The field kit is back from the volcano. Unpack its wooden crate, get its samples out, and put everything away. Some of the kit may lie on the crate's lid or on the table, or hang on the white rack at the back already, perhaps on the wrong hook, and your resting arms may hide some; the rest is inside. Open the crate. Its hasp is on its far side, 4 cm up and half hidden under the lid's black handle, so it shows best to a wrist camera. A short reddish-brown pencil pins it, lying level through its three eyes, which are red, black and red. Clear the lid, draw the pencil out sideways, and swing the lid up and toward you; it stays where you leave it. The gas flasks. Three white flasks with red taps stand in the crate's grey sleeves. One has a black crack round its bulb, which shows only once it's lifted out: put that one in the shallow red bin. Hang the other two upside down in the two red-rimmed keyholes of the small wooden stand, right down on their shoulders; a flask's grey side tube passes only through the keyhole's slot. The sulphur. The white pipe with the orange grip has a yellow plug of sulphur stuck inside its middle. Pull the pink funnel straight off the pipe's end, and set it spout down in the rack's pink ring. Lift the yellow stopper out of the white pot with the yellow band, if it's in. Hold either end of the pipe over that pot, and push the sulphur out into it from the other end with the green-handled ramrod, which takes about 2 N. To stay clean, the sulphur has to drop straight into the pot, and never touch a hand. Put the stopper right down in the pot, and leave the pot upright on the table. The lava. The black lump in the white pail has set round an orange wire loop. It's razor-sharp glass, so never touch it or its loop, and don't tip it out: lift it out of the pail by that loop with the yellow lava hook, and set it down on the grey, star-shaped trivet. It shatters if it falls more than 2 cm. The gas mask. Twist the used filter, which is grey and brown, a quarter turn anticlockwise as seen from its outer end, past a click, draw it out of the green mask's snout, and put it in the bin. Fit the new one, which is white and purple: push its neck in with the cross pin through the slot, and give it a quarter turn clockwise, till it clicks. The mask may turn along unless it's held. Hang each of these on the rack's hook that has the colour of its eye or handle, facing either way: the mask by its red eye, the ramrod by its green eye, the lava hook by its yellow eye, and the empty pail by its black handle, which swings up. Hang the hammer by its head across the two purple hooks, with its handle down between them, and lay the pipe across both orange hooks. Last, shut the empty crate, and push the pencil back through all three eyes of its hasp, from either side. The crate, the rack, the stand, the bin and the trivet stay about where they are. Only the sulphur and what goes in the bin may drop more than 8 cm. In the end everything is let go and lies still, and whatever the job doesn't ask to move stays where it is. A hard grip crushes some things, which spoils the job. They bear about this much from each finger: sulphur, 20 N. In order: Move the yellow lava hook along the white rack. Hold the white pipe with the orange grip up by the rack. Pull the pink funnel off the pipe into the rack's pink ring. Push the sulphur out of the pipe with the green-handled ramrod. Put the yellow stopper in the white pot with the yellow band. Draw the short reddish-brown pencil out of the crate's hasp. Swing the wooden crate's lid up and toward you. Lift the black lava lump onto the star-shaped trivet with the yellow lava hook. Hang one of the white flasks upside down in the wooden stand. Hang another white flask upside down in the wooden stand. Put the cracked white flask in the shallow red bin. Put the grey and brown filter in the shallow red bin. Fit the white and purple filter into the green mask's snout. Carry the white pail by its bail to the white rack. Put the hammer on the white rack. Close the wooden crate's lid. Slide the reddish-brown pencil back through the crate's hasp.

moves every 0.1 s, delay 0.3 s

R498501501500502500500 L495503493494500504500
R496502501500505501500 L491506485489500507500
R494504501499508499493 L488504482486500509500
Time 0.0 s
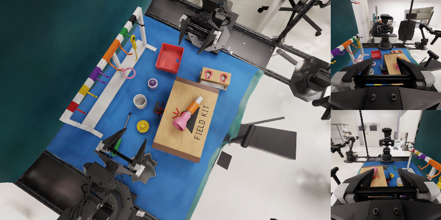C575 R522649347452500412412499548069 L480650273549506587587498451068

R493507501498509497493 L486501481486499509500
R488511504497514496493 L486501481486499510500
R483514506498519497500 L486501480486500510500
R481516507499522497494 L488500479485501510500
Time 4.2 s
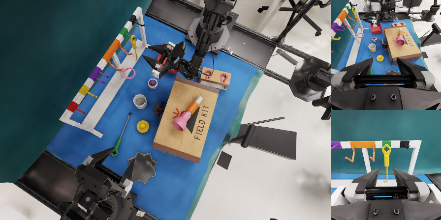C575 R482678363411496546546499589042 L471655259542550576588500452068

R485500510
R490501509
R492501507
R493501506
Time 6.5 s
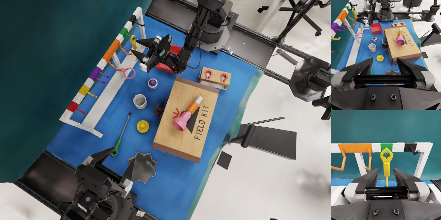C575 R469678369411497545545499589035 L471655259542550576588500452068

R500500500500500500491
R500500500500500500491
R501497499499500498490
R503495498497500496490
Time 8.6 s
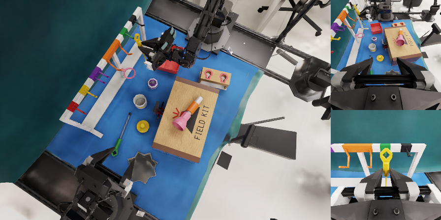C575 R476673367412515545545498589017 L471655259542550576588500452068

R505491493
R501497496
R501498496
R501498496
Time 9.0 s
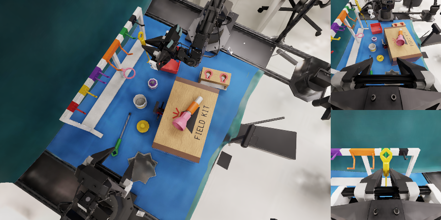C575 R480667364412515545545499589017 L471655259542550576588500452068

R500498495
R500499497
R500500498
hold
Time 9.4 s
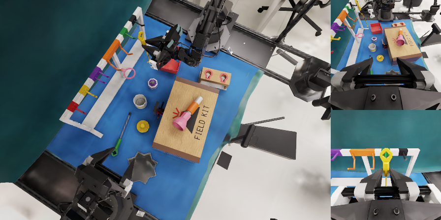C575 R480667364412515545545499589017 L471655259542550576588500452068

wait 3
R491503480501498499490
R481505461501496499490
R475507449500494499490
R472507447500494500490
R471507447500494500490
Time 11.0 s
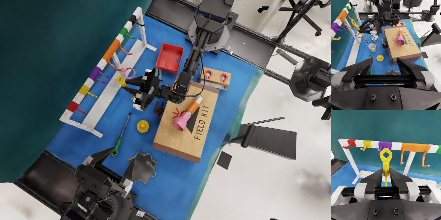C575 R462672320406516529529497596017 L471655259542550576588500452068

R463499488498498500490
R471497502
R482494505
R492492502
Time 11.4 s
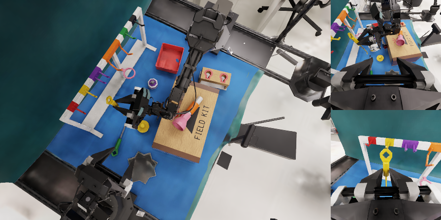C575 R453675304404517523522496597017 L471655259542550576588500452068

R496492501
R497492501
R497492501
R498492501
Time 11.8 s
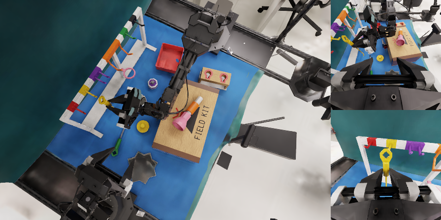C575 R447676305404517523523496597017 L471655259542550576588500452068

R498494501
R498494502
R499494502
R499494502
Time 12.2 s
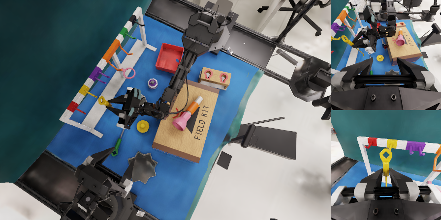C575 R447676304404517523522496597017 L471655259542550576588500452068

R499494501
R499496501
R500497501
hold
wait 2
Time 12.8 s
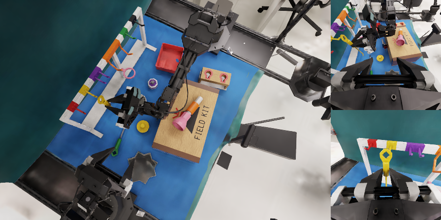C575 R447674305404517523523497597017 L471655259542550576588500452068

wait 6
R498501501
R496500502
R494502503
R493502504
R492502505
R493503504
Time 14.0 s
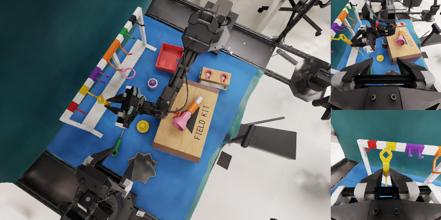C575 R446674305404517523523497597017 L471655259542550576588500452068

R493501504
R493502504499500500490
R495501503
R497501502
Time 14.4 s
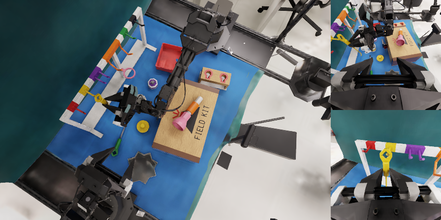C575 R444674306404517523523497597017 L471655259542550576588500452068

R497502502
R496504502
R494505503
R493506504
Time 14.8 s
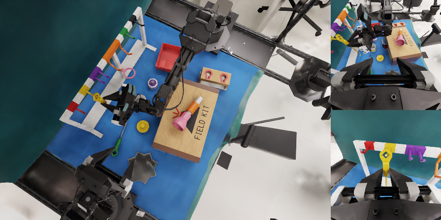C575 R443674307404517523523497597017 L471655259542550576588500452068

R494506503
R494507503
R493509504
R494509504
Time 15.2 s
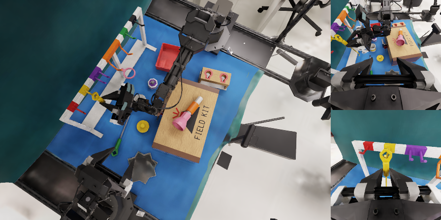C575 R441675308404517523523498597017 L471655259542550576588500452068

R494508503
R496507502
R495508503
R496508502
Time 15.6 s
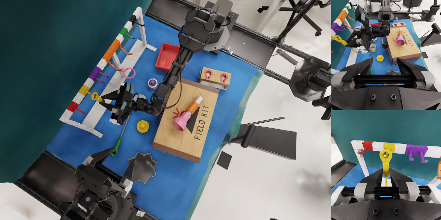C575 R441675308404517522522499597017 L471655259542550576588500452068

R496506502
R496508502
R496507503
R497505503
R500504500
R505503495
R505502494
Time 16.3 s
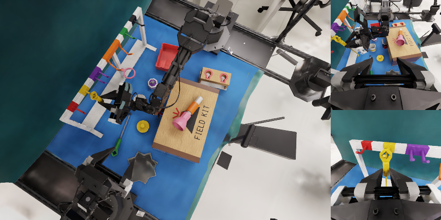C575 R439676309404517523523499597016 L471655259542550576588500452068

R505500495
R504500496
R503500497
R502500499
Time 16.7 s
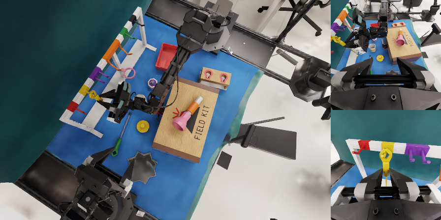C575 R438677310404517523523498597016 L471655259542550576588500452068

hold
hold
hold
R499499500500500500516
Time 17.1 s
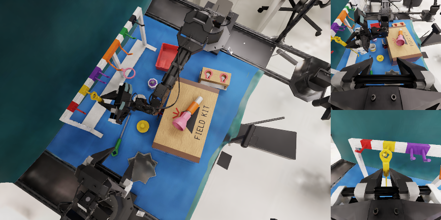C575 R439677309404517523523498597016 L471655259542550576588500452068

R500500501500500500516
R500500501500500500512
hold
hold
hold
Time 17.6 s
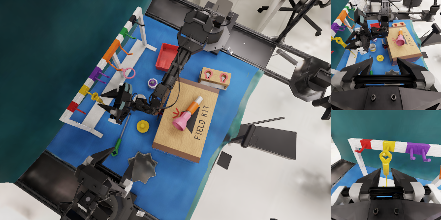C575 R439677309404517523523498597030 L471655259542550576588500452068

R499498500
R499498500
R499498500
hold
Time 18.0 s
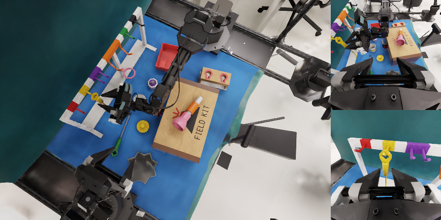C575 R439677309404517523523498597031 L471655259542550576588500452068

R499498500
R499498500
R500498500
R499498500
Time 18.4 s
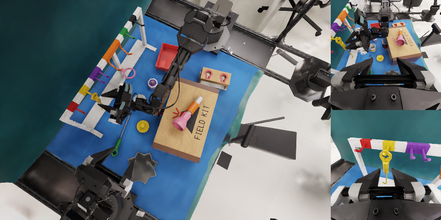C575 R439677309404517523523498597031 L471655259542550576588500452068

hold
hold
hold
hold
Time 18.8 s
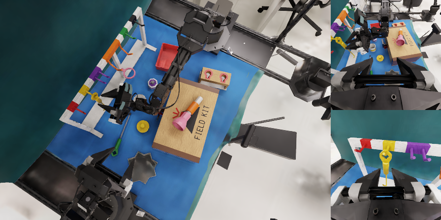C575 R439677309404517523523498597031 L471655259542550576588500452068

hold
hold
hold
hold
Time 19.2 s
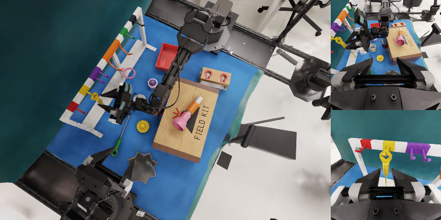C575 R439677309404517523523498597031 L471655259542550576588500452068

hold
hold
hold
hold
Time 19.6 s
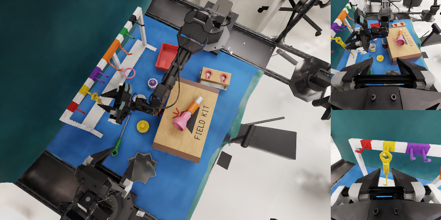C575 R439677309404517523523498597031 L471655259542550576588500452068

hold
hold
hold
hold
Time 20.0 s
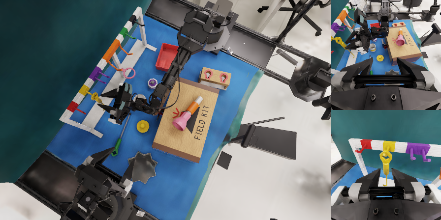C575 R439677309404517523523498597031 L471655259542550576588500452068

hold
hold
hold
hold
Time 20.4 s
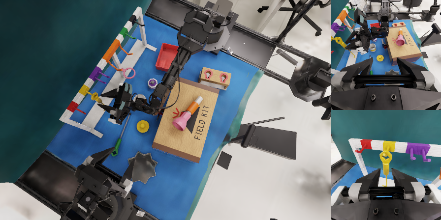C575 R439677309404517523523498597031 L471655259542550576588500452068

hold
R512499498
R525497494
R535495490
R540492487
R544495493501494495500
R545497500503489489500
R546499504503485486507
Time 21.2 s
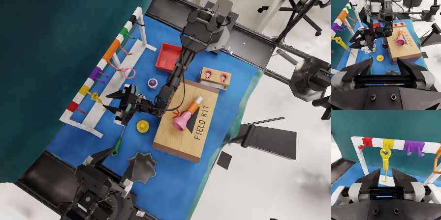C575 R446677307404517523523497597031 L471655259542550576588500452068

R547500504504484485507
R548503504504484485507
R549505503505484485500
R549505503505483485505
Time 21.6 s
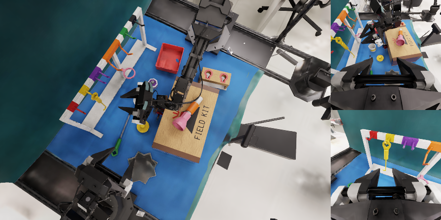C575 R461675306404527511509492599036 L471655259542550576588500452068

R550507503505483485500
R550508504504484484505
R549508504505484484500
R549508504505484484506
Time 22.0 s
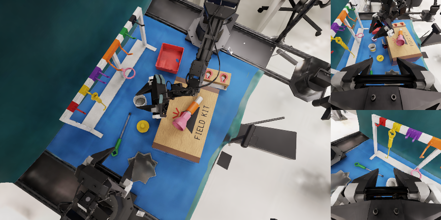C575 R477675307410543495487486598043 L471655259542550576588500452068

R550509504505484484500
R550510504505484484505
R550510504505484484500
R551511504505484484500
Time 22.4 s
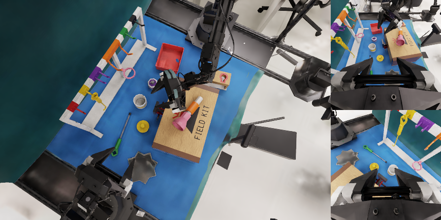C575 R493675309422559481466484593050 L471655259542550576588500452068

R551511504505484484500
R551511504505484483500
R551511504505484483500
R550510504505485483500
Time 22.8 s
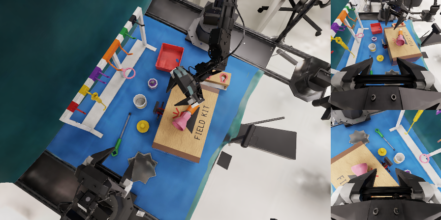C575 R510675310438573471445487583053 L471655259542550576588500452068

R551511503506485484500
R539521499505488487500
R526530495504491490500
R513526496503496493500
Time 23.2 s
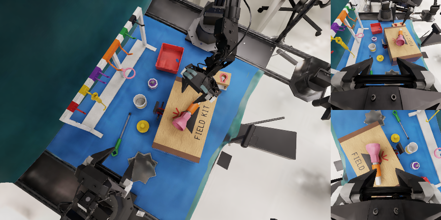C575 R526676311459584465428494569053 L471655259542550576588500452068

R506522499503499496500
R504517500503500498500
R502515501503500498500
R502515501503500498500
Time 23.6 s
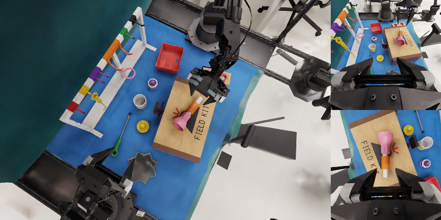C575 R534679310471588463421500561053 L471655259542550576588500452068

R502515501503500498500
R502511501
R500506500
R500503500
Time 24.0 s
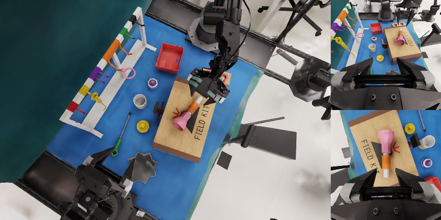C575 R535681310472589464421500561053 L471655259542550576588500452068

hold
hold
hold
hold
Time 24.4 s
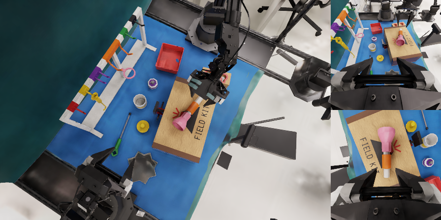C575 R535683310473590465421500561053 L471655259542550576588500452068

R496510496
R493519493
R492522493
R494513495
R495510496
R496510496
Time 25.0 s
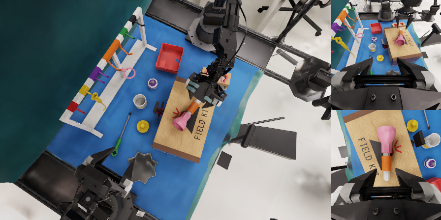C575 R534687309473590465421500561053 L471655259542550576588500452068

R496510496499501501500
R496509497
R497507497
R497506497
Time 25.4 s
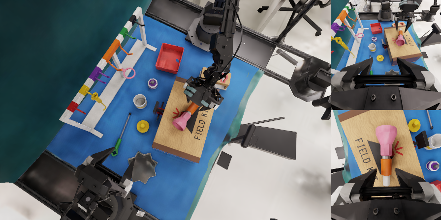C575 R532692307473590465420499561053 L471655259542550576588500452068

R496507497
R497507497
R497504499
R499501499
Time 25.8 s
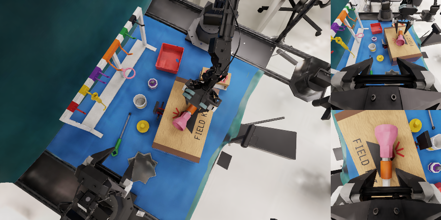C575 R531695306472590465420499561053 L471655259542550576588500452068

hold
hold
hold
hold
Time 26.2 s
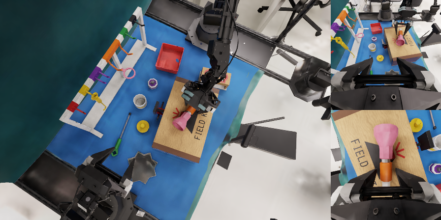C575 R531697305472590465421499561053 L471655259542550576588500452068

hold
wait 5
R500499500500500500466
R500498500500500500466
R500499500500500500479
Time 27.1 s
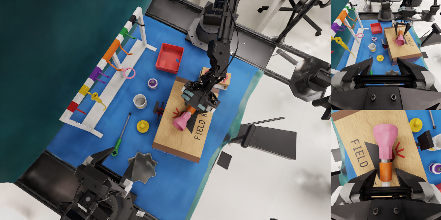C575 R531697305472590465421499561053 L471655259542550576588500452068

R500499500499500500489
R500499500499500500489
R500498499499500500489
R500484500
